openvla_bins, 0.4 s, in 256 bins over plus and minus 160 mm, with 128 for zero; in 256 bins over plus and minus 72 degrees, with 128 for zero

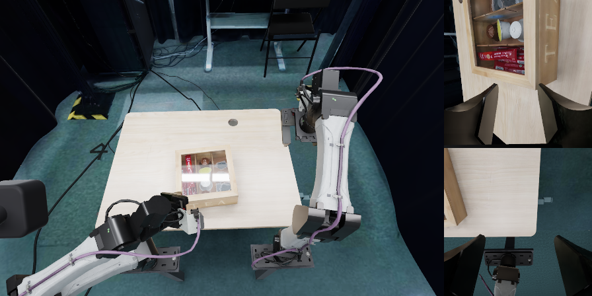R 242 -19 717, 1 14 99, 100 -2 -1, 86. L -137 176 759, 53 -17 83, 7 98 16, 49. Camera 884, -1 -56 -83

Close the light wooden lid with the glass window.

128 128 128 128 128 128 255 128 128 128 128 128 128 145
